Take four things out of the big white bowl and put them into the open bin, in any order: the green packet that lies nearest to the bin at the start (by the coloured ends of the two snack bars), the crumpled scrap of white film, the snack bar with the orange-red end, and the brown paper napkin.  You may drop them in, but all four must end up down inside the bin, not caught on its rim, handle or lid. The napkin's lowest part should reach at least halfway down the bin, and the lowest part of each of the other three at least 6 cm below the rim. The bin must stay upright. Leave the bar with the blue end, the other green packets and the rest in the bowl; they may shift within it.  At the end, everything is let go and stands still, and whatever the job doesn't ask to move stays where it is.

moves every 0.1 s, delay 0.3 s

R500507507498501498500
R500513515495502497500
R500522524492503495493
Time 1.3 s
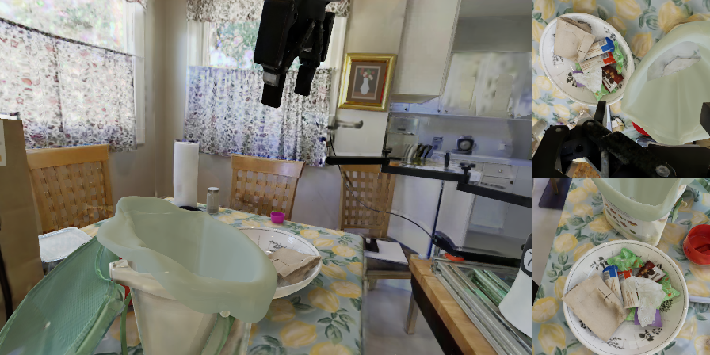C512 R506498342492594532453525415089e629410336

R500529531489503493493
R499533533487503492491
R498534534486503492500
R497534532485503493493
R496533531485502493500
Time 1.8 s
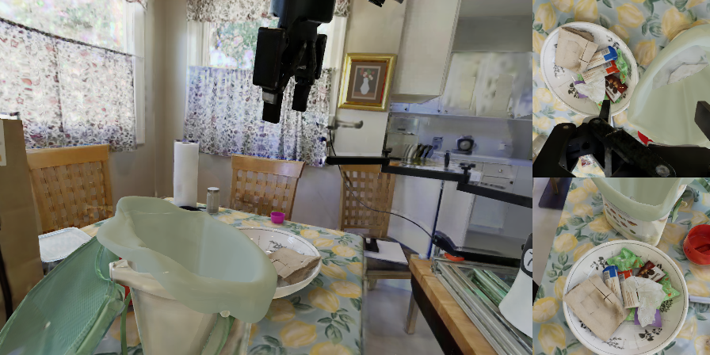C512 R507503349499596527451523416081e625409338

R495531531486502493493
R494530531486502493500
R493530531486503494493
R493530531486503493500
R493530531486503493493
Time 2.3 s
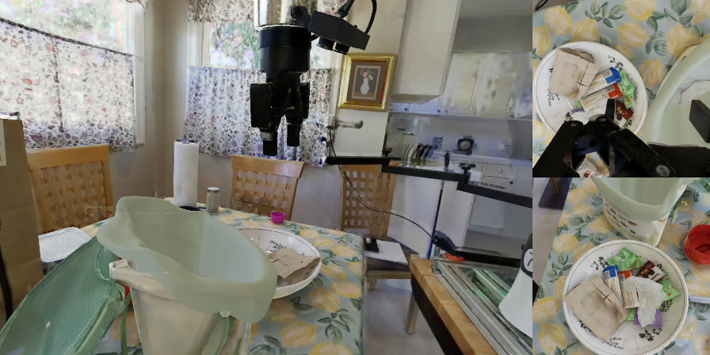C512 R508515361509599512448515416073e616409343

R493530531485503493500
R494530531485503492493
R495530531485503491500
R493531529484503491493
R492532527484503491500
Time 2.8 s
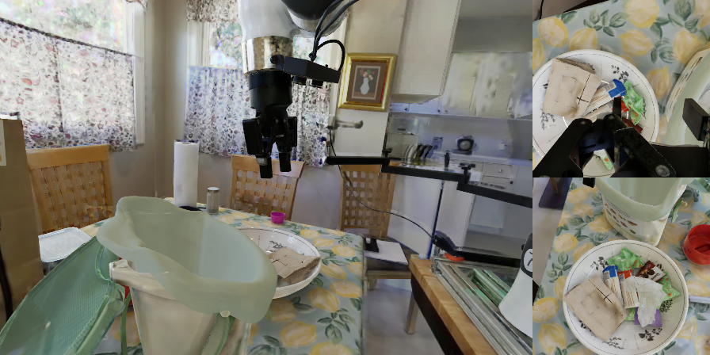C512 R507528375518598496444506417062e602412352

R490534525483503491492
R488536523483504491500
R486538520483504491492
R484539518483504491500
R482540515483504491500
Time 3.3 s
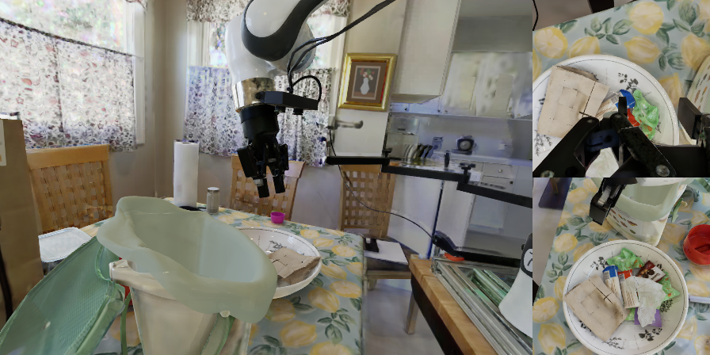C512 R507540385527594481441500420054e589418361

R480540513483504491500
R478541510483504491500
R477541508483504491500
R475542505483504492500
R474542502483505492500
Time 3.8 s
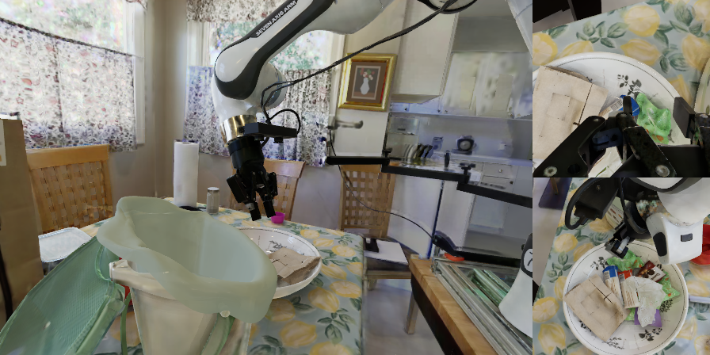C512 R504555392535586463435494424045e573432374

R474539500484504493500
R476535498485504494500
R478527498488504495500
R480521497490504496500
R482515498492504496500
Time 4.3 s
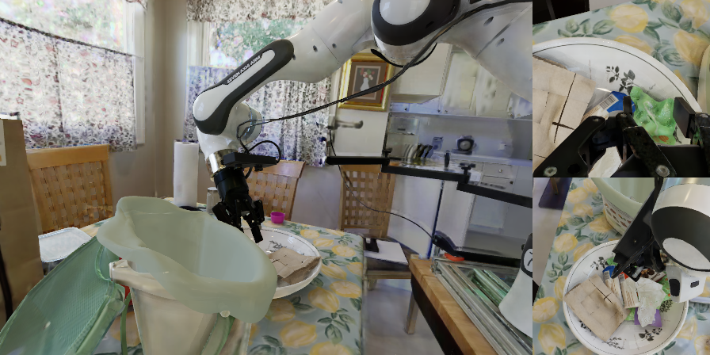C512 R498572393543573446430488429045e560457385

R484511497493504496500
R487508498494504497500
R489505498495504498500
R491504498495503498500
R492503498495503497500
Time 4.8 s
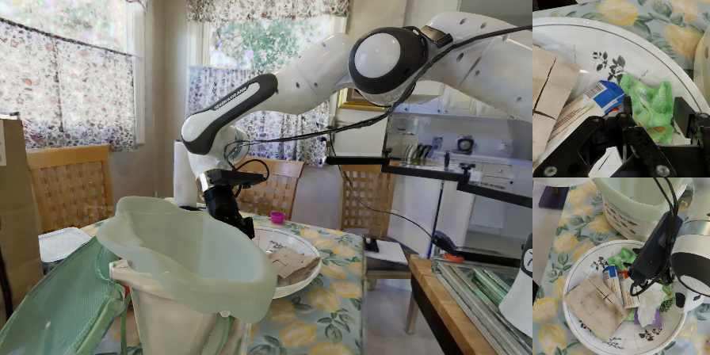C512 R493581392545565439428485432045e555476388

R492504497495504497500
R492506497495504497500
R494504497496504498500
R495502498497503498500
R497498498498503498500
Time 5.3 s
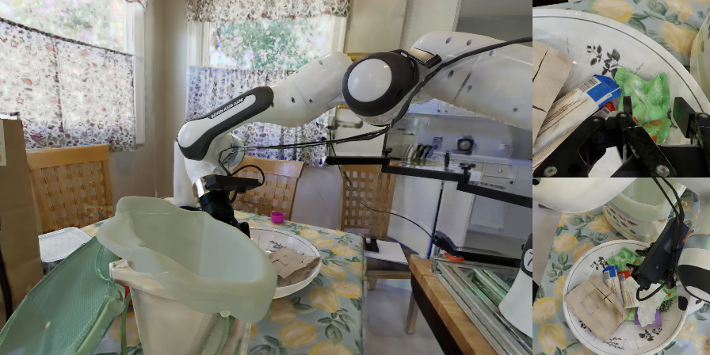C512 R491584392545562436427484433045e554485389

R497496498498503499500
R498495498498502499500
R498495498498502499500
R499496498498502499500
R500498499
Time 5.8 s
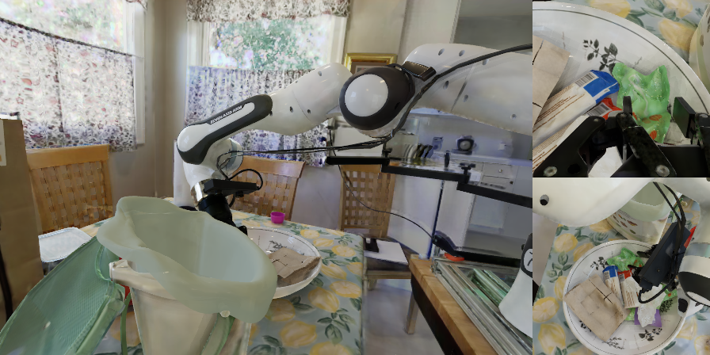C512 R490585392545561435427484434045e554491389

hold
hold
hold
hold
hold
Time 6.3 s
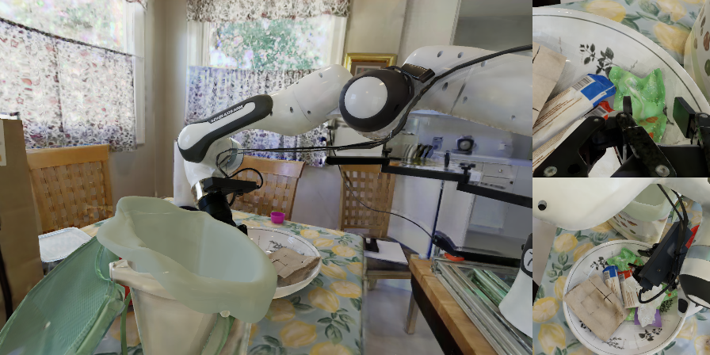C512 R489584392544560433425483436045e554491389

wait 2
R501501498502500501500
R502503497504500503500
R504506493507501507500
R507506490510501510500
R513505486513501513500
R520503483515500516500
R528502480515499515500
R540505475514498512500
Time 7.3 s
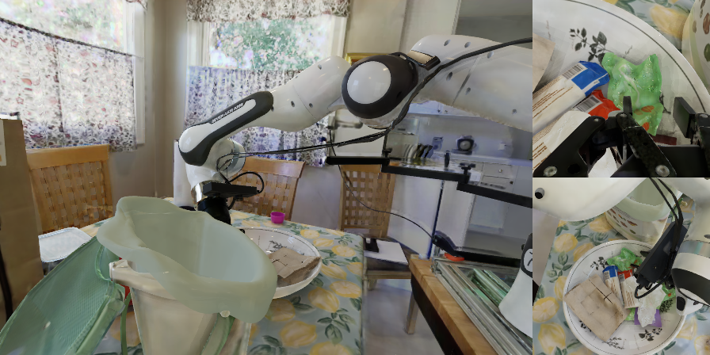C512 R486589391537567436424482437045e554484389

R548510473511498509500
R544511478509498508500
R534508488507497507500
R526506494505497505500
R521506500503497504500
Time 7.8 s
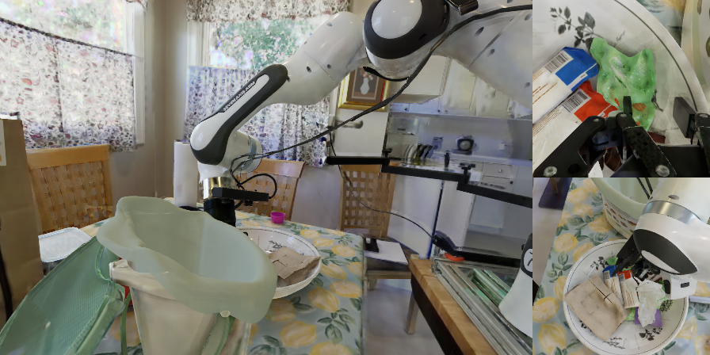C512 R487591387522582448425480437045e558461385

R519507504502497504500
R518508508502496503500
R518508510501496503500
R518508511502496503500
R519510513502497503500
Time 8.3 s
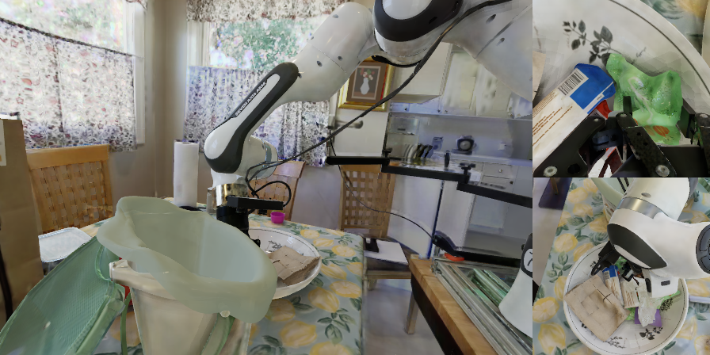C512 R493594386520585451425481437045e560455384

R517509512502497503500
R515509510502497503500
R514508508502496503460
R512508507502496503460
R512508506502496503460
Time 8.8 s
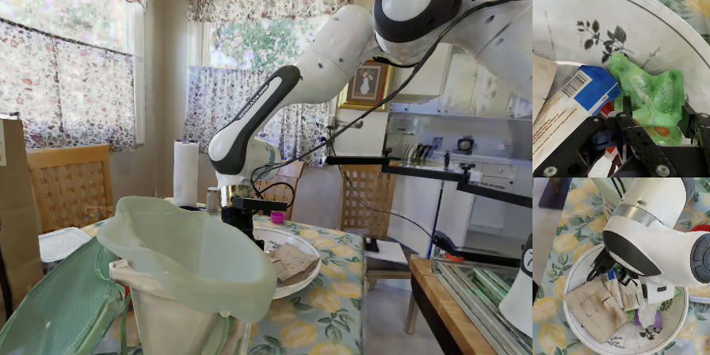C512 R495595388520584450425480437046e561455385

R512509504502496503460
R513510503502496503462
R513511502502496503464
R513511502502496503464
R513512502502496503465
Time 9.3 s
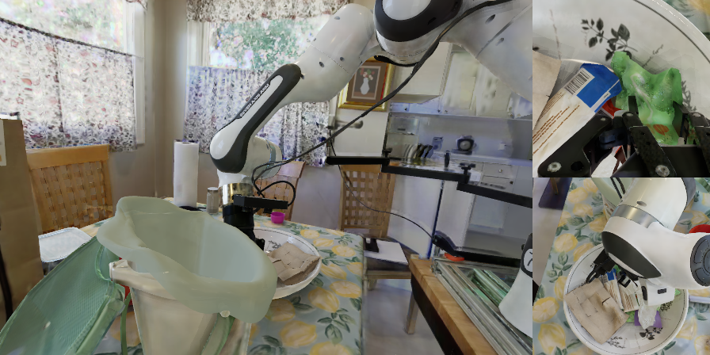C512 R495594389519585450425480437036e562454385

R513512502502496503490
R513512502502496503490
R513512502502496503490
R513512502502496503490
R513504502502496503490
R513495502502496503490
R513485502501496502490
R514476502501496502469
R516465503501496502473
R517453504500496501478
R517451504500496501481
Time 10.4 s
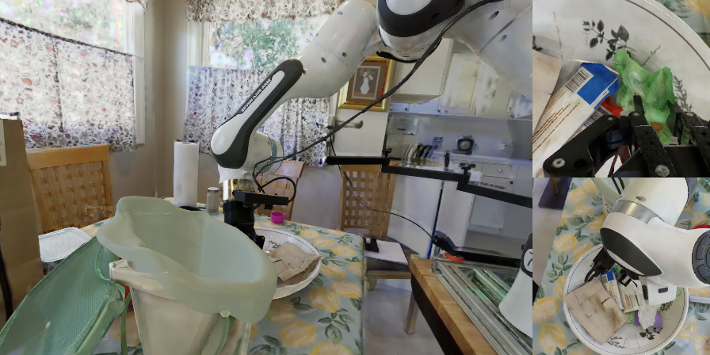C512 R495591390518585451425480437024e563452385

R517453505501496501483
R516468503501496501484
R516482501501496501485
R515492500501497501486
R514497500501497501490
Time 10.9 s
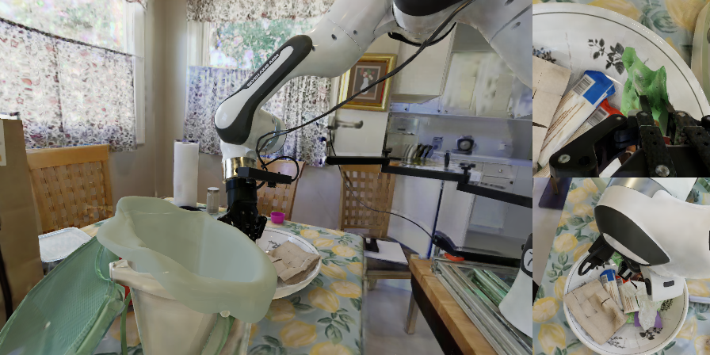C512 R496578392518585451425480437015e567444383

R513497501501497501490
R511497501501497501490
R509496502501497501490
R506497502501497501490
R503498502
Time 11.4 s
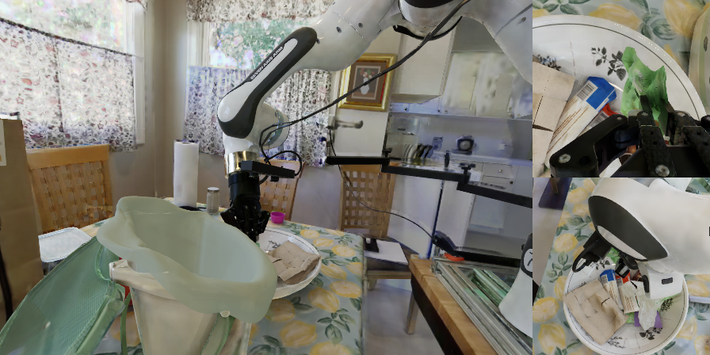C512 R498575391519585451426480436014e569442382

R501500502
R500502502
R499503502
R499503502
R499502502
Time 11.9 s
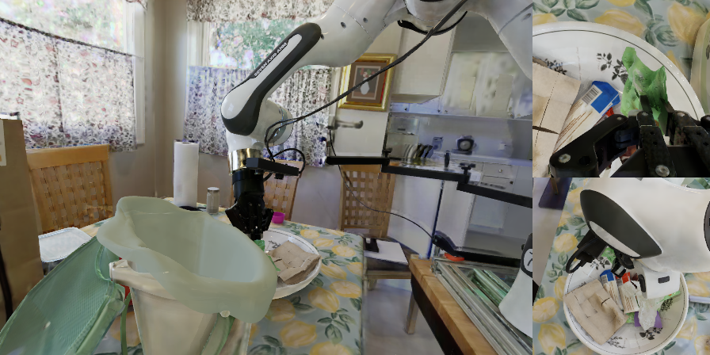C512 R500574391519585451427479434014e570440381

R499502501
R499502500
R498502500
R498502500
R498502500
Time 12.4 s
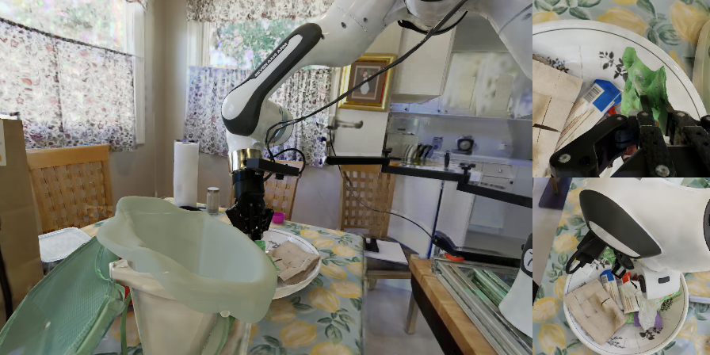C512 R500574392519586452428479434014e570440381

R498502500
R498502500
R498501500
hold
R498500500
R498500500
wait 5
R502491498501500501490
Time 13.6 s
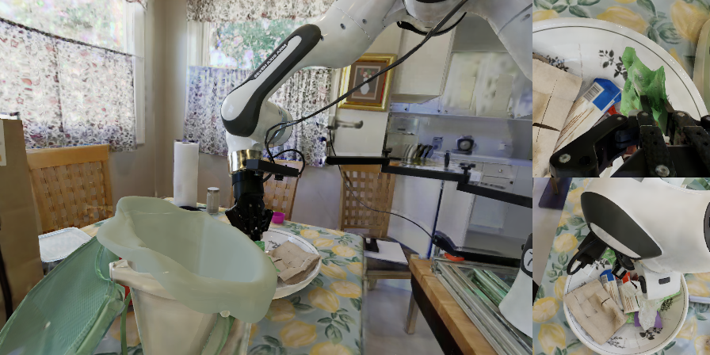C512 R500574392519586452428479434014e570439381

R503483496502499501490
R507467494505498502490
R511451491507497503490
R518435486509497504490
R523424483510496505490
R528418481511496505490
R531417480512496505490
R529419475512495505490
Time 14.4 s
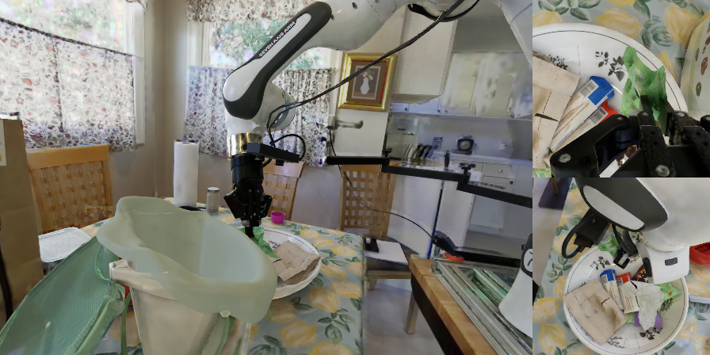C512 R498563391518589458431480430014e575433376

R526422470512495505490
R516434465512495505490
R509446462512495505490
R501463461511496504490
R494475463510496504490
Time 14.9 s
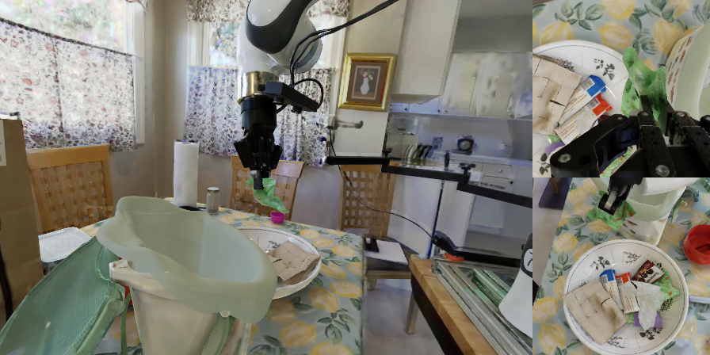C512 R501534384512595472438485423014e592417362

R487487466509497504490
R482494468508497504490
R478500469508497504490
R474503470507498504490
R471505470507498503490
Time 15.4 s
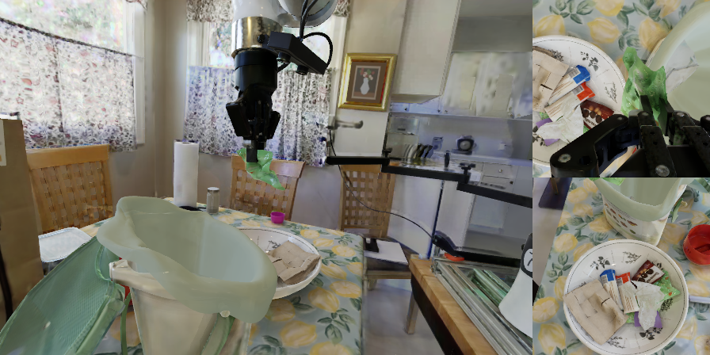C512 R496520369507599486445492417014e601412352

R468507471506498503490
R467510471506498503490
R468512473505498503490
R476511480504499502490
R481512483
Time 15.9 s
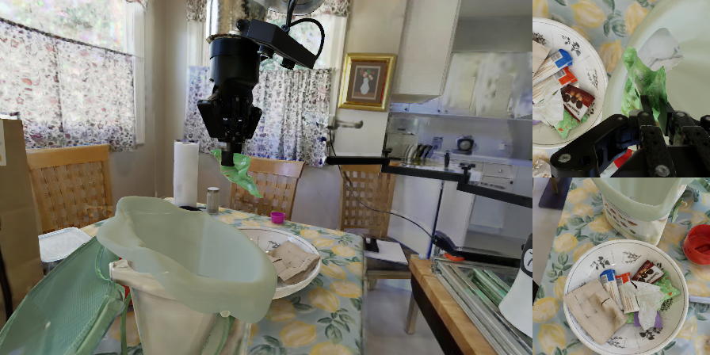C512 R487521357503600496449498414013e598413350

R485512487
R487512488
R488511489
R491508492
R493507493
